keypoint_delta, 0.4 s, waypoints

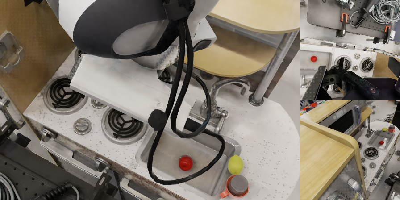R -64 489 264, -36 93 -5, -90 -34 29, 88. Camera 906, 0 87 49, 100 0 0

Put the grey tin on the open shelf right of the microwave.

R577622498433486621463419576
